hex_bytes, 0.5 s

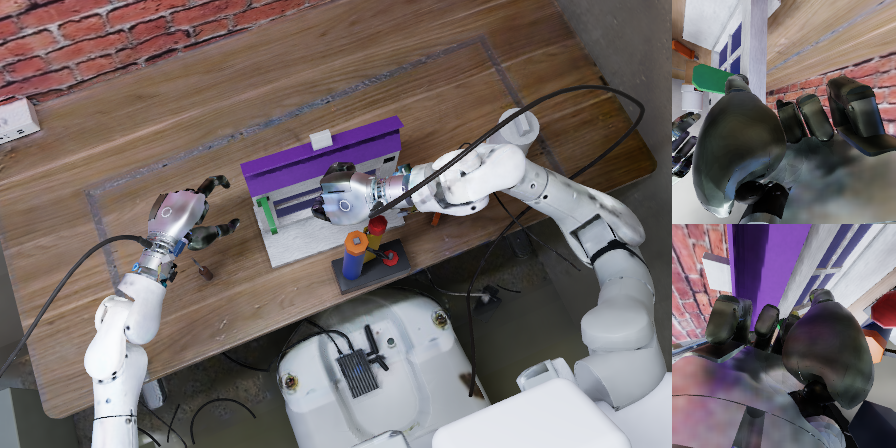R 3 1078 394, -15 95 28, 98 12 14, 31, tips 41 -140 240, 43 -181 240, 32 -140 150, 53 -143 142, 67 -149 120. L -206 1114 384, 60 71 37, -26 -27 93, 58, tips -13 133 242, -12 204 239, 4 149 142, 22 153 132, 41 163 118. Camera 1357, 0 95 30, 100 0 0

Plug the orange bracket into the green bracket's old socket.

840B968F983E7A7A19A578008008008008008008008008008008008008008008006047A563D67781BA857BE8118277F980B7E17FE800800800800800800800800800
